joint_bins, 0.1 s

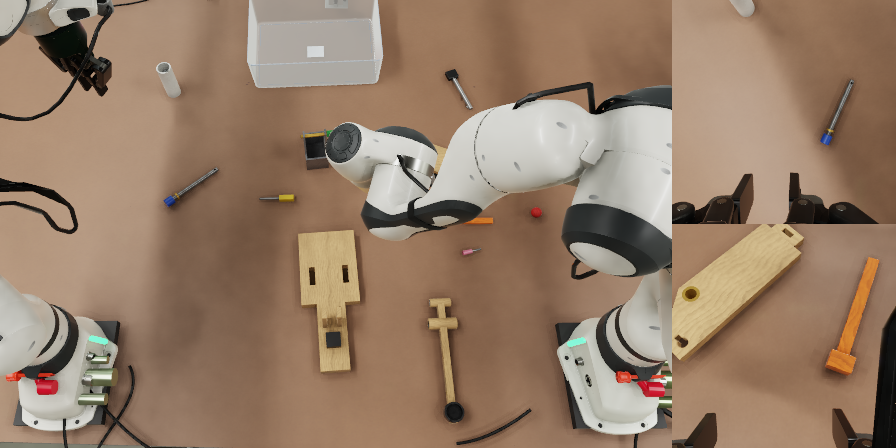R joints 82 25 -25 -123 -15 132 138, 338 -142 71, 22 -38 -90, -91 -40 -5, 84. L joints -41 -25 25 -136 12 114 5, 426 446 332, 0 -1 -100, -42 -91 1, 30. Camera -239 -15 1154, 42 1 -91, 0 -100 -1

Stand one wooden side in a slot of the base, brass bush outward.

125 133 126 135 131 119 133 243 128 128 128 128 128 128 128 85
